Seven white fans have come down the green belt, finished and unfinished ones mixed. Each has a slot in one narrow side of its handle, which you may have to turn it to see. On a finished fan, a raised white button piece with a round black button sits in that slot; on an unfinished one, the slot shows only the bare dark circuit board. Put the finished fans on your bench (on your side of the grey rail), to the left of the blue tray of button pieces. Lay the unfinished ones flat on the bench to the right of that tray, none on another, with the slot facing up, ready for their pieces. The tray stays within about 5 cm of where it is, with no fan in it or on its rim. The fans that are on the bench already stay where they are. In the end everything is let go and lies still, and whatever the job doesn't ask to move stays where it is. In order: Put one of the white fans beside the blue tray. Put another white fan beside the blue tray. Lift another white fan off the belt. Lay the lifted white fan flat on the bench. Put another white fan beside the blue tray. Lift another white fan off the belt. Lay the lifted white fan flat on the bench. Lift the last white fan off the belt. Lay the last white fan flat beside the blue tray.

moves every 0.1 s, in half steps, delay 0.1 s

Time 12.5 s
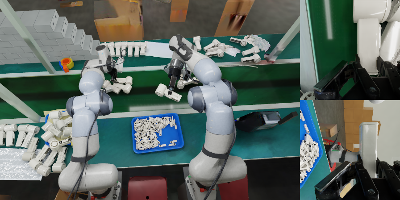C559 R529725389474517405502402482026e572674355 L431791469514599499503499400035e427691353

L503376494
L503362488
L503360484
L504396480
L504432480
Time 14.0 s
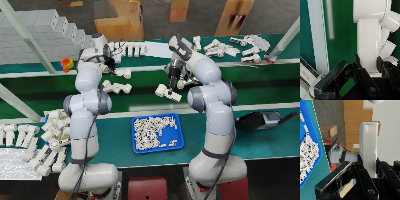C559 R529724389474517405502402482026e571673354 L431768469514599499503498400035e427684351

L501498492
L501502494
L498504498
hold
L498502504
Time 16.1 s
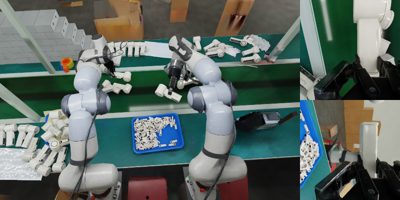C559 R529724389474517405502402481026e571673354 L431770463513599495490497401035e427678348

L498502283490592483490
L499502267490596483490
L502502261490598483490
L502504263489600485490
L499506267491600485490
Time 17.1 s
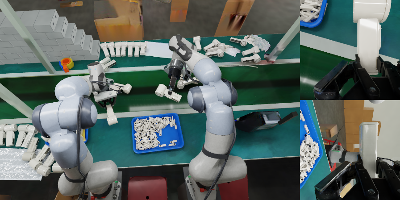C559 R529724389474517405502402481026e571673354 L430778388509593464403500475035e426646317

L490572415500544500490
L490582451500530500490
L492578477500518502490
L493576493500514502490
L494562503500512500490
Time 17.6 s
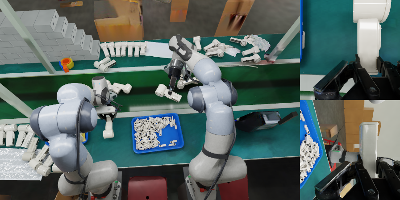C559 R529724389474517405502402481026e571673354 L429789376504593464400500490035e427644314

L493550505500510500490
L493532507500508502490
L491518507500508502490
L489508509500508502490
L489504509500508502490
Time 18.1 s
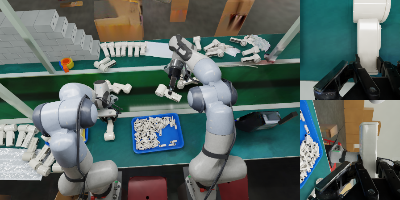C559 R529724389474517405502402481026e571673354 L430796375504593463400501491035e425647318

L489504509500508502490
L489504509500508502490
L493504509500506502490
L497504510
L503504508
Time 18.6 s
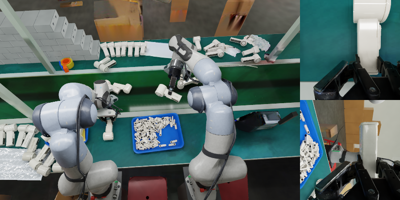C559 R529724389474517405502402481026e571673354 L428796376502593464400500494035e425647318

L506504505
L504504500
hold
hold
hold
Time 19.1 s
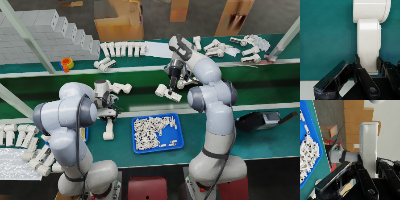C559 R529724389474517405502402481026e571673354 L428797377502593464400500495035e425648320

hold
R496502500504498502490 L500498498500500500520
R492504497506496503490 L500498498500500500520
R469518489517482510490 L500490498500500500520
R447530483527470516490 L500482500500500500514
R414548472540452526490 L500458502
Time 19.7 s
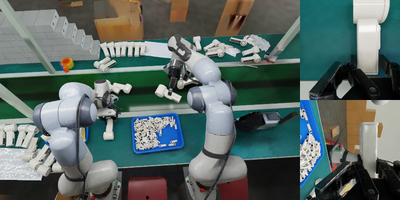C559 R528727388478523405507403475026e568672353 L428797377502593464400500495055e425647319

R393558466549440531490 L500436502
R381564461555432533490 L495400506
R379566459559430536490 L491372507504498500500
R383564459559430538490 L470344519510492501500
R391564458557430537490 L453328528516486499500
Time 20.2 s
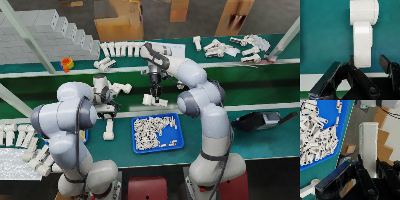C559 R508740384506551414538419455026e557668348 L426786379500593463400498495056e426645314

R397562459557432537490 L430326538524478498500
R399564459557432537490 L412330542528474497500
R399566459557432537490 L410348542530472497500
R402566457557432537490 L416366541529474495500
R402566457557432537490 L445400531523480494500
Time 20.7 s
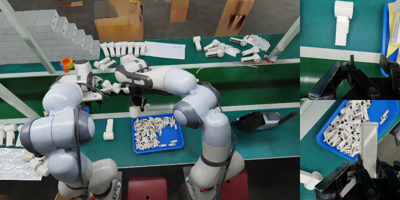C559 R482755378521585452580457458026e549656333 L406754389499598478402495480056e428638299

R402566457557432537490 L470426523517486491500
R403566459557434535490 L497458514511492491500
R403564461557436535490 L511476507507494491500
R413572466549442533490 L518486502505496490500
R420578471544450528490 L520488500505498490500
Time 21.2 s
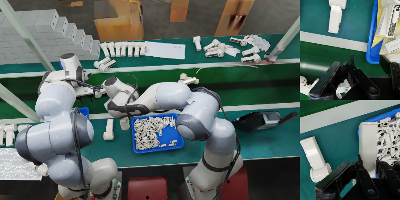C559 R462768371512599493598487486026e547650321 L400746392500599484403496475056e428637294

R446588481530466521490 L520488500503498490500
R465596489519480514490 L520488500503498490500
R482596500509494509490 L514488499503498492500
R487596507504502504490 L510490499
R489580509500508504490 L506492497
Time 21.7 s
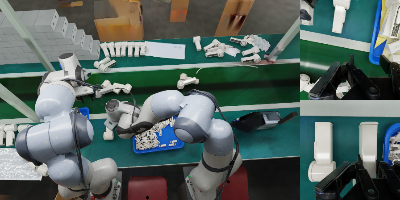C559 R455785366500599512599499510026e543651321 L402746393504599485404500474056e428637294

R489566509500510502490 L506496497
R487542509500512502490 L506500497
R487524509500512502490 L504502498
R483510509502512502490 L500504498
R483502510502510502490 L498506498
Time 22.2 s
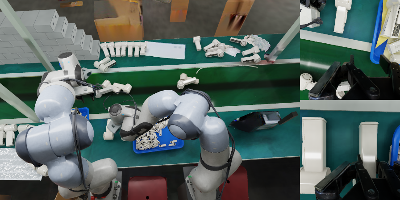C559 R456794366500599511599499511026e540655324 L402744393504599485403500474056e429636293

R483502510502510502490 L498506496
R485502513502510502490 L498504498
R485502513502512502490
R487502511500510502490
R489504507500506500490
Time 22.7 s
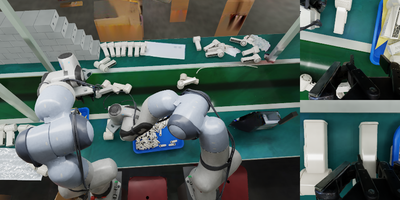C559 R454793367499599512600500507026e540655324 L402745392505599485403500474056e429636293

R494506503
R498506502
R502504500
hold
R504498500
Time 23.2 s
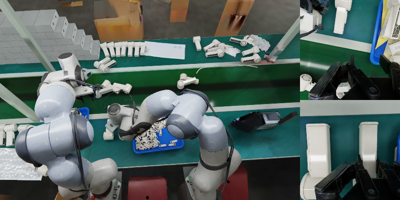C559 R453795368499599512600500506026e539656325 L402745392505599485403500474056e429636293

R504496498
R502496498
R502496498
R502496498
R502496498
R502496500
R502496500
R502496500
R502496500
R502496498
R502496498
R502496498
hold
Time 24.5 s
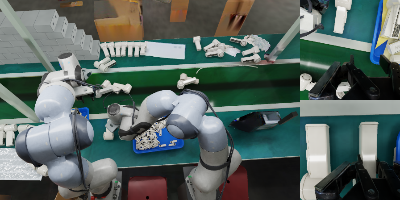C559 R453794368500599512600499506026e539656325 L402745392504599485403500474056e429636293

hold
hold
R502502496
R502502496
R502502496500500502518 L502504504500504502500
R502500496500500502518 L501506508500508502500
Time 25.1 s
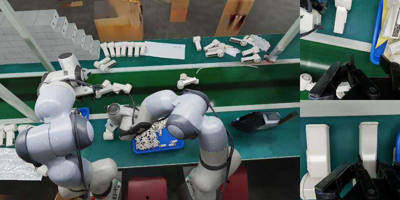C559 R453794368500599512600499506026e539656325 L402745392504599485403500474056e429636293

R500492498500500502518 L505518529502526504500
R500484498500500502510 L508528547501546506500
R500462498 L511546575501570508500
R502446496 L513562600501586510500
R511418491 L515572620501598512500
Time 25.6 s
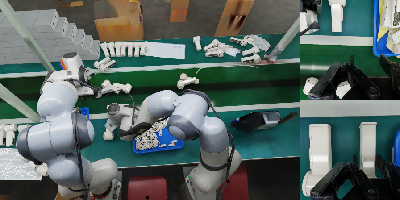C559 R453791368499599513600500506044e540654323 L404747397499599488400499495056e428637296

R522398484494502499500 L514576632501602512500
R554388463490500499500 L514578636499604512500
R583386445488500501500 L512576636499604512500
R611404428486500501500 L512574636499604512500
R630422417486500501500 L512572636501604512500
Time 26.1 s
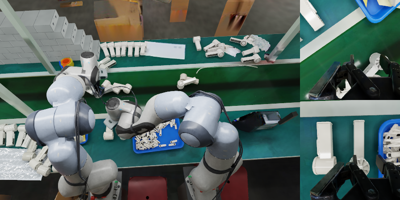C559 R460771362500599510600500506044e550644311 L409760419486599498421490560056e425644312

R619444427490500499500 L510568629501598512500
R600458439492500501500 L511566622501592512500
R562474461494500501500 L509556601499576510500
R532484479494498503500 L506548585499560510500
R509494491493498505500 L503534560499540508500
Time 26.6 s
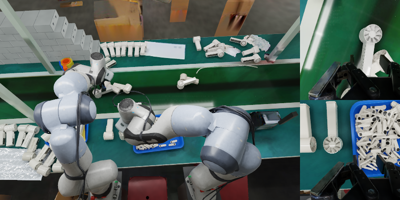C559 R477763352502600507600498505044e562636293 L412769435482598508460485590056e423650323

R494498497493498505500 L498522542499524506500
R488500499493500505500 L497514528498514504500
R486498501493500505500 L496510522498510504500
R486498501493500505500 L496510520498508504500
R486498501493498505500 L496512518498506504500
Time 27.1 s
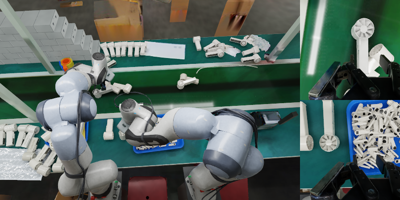C559 R479763351502600507600498505044e563636291 L412771440482598511471484594056e422653327

R488496503 L497512514
R488496503 L499512510
R490498503 L500508504
R492502499
R496504500 L498496498
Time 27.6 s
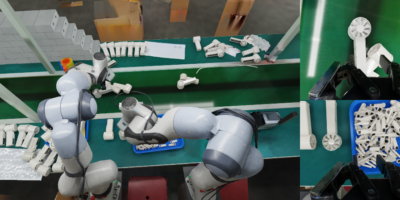C559 R477762351500600505600500506044e563636291 L412773442481598511473484595056e421655329

R498506500 L498494496
R498506500 L498494496
R498504500 L501496494
L501496494
L501496494
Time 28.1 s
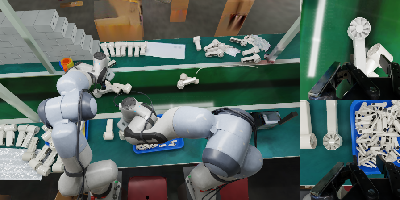C559 R477763351500600504600500506044e562636292 L412773442480598510473485595056e421656330

L501496494
L501496494
L501496494
L501496494
L501496494
L501496494
L501498494
L501498494
L500500496
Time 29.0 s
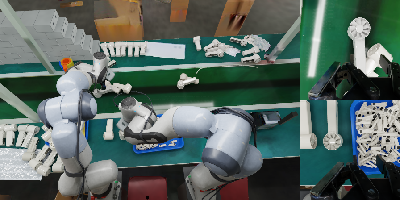C559 R477763351500600504600500506044e562636292 L412772442480597510473485595056e421655329

hold
hold
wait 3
L491508505499500492500
L483516509499500484500
L475536508496500474500
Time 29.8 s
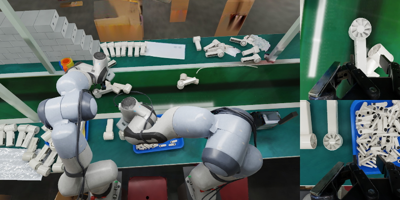C559 R477763351500600504600500506044e562636292 L411772441480598510473485595056e421655329

L471556509495498465500
L479574514495498467500
L492584521494498473500
L505588529496498480500
L517586532496496482500
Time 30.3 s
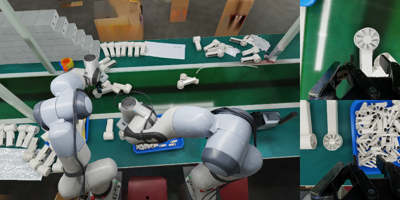C559 R477763351500600504600500506044e562636292 L405781438492600504471494596056e415658331

L519574530497496484500
L516562526499496486500
L512542525501498488500
L510528525503498488500
L508516525503498490500
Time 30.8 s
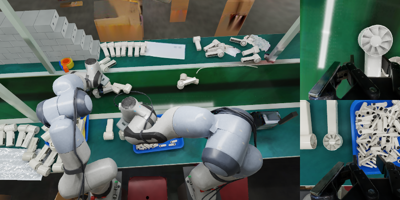C559 R477763351500600504600500506044e562636292 L407790437495600501471498596056e413663335

L508512527503498490500
L506512525503498490500
L508514525503498490500
L506514521503498492460
L503514516503500494460
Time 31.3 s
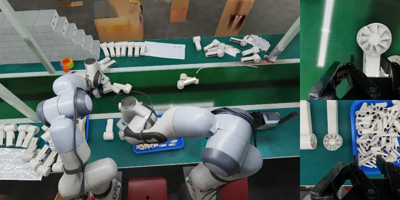C559 R477763351500600504600500506044e562636292 L407790439497600502470497595055e413664336

L501510512502500496460
L501504506500500498461
L500498500500500500474
L500494498500500500474
L500494498500500500474
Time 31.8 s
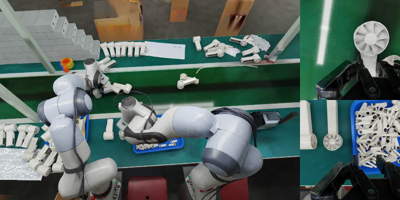C559 R477763351500600504600500506044e562636292 L407792441500600503469497595026e412666337

L500494498
L500482498
L500468498
L500434498
L499400494
L504364478494500499490
L507336465488498497490
L530328434475496488490
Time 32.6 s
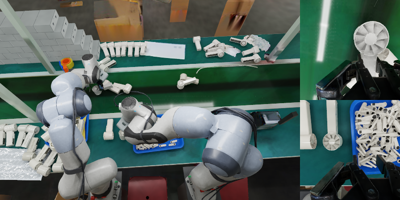C559 R477763351500600504600500506044e562636292 L409779443503600502469499595026e413663334

L548330412462494480490
L570338392449492469490
L583346383441490462490
L591352382438488458490
L591356382436486456490
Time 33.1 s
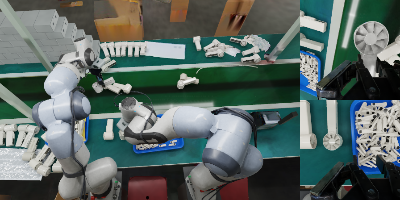C559 R477763351500600504600500506044e562636292 L423749426525593473469534589026e414657329

L591358386434484458490
L590362390430482457490
L592366392430482457490
L592368394427482459490
L585376399431484462490
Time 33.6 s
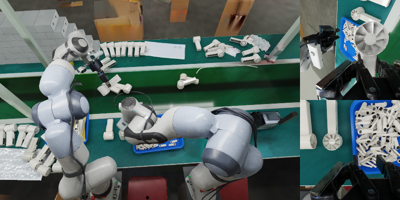C559 R477763351500600504600500506044e562636292 L440724407552566446480571567026e412658330

L579382401433488466490
L560406417446492477490
L547430428455494486490
L529460444468496495490
L518476455476496504490
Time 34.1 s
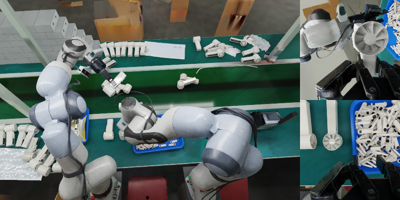C559 R477763351500600504600500506044e562636292 L453705395568530434499591541026e410659330

L509486463483498509490
L507488467485498511490
L505490468487498511490
L505490468487498511490
L505490468487500511490
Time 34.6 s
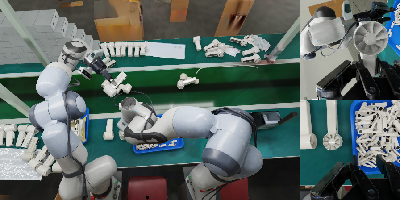C559 R477763351500600504600500506044e562636292 L454705394569528433500592538026e409659329

L505492470489500511490
L506494476493500507490
L503498484495500506490
L501502492
L500504500
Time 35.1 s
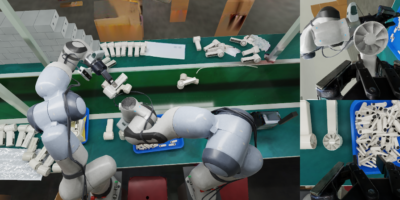C559 R477763351500600504600500506044e562636292 L455703390568528432495594534026e410656327

L497506506
L497506508
L499506508
L499504508
L499504508
R504496504500504502500 L499504508
R507492507498506504500 L499504508
R528474521491522513500 L499504508
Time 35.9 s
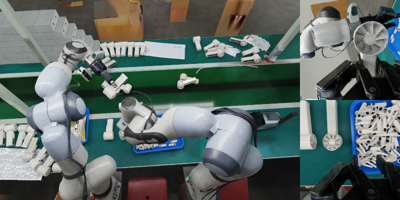C559 R477763351500600504600500506044e563636291 L455703389568528432495594533026e411656326

R545456532484536521500 L499504506
R572428549473552534500 L505504507502500496490
R593408561468564541500 L511504507507498495490
R606394568466570547500 L543510510517494486490
R608390570463574549500 L573514511526490474490
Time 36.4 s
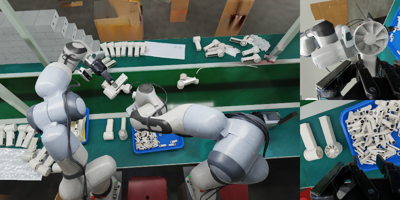C559 R487754360484599494596514475044e569635286 L455704391569528433495594534026e411656326

R604392566463576551500 L618526507539484463490
R598394565463576553500 L649532500546480456490
R596396567463576553522 L666536491553476453490
R594396571463576553522 L670536483557474453490
R594394573461580553520 L668538481559472453490
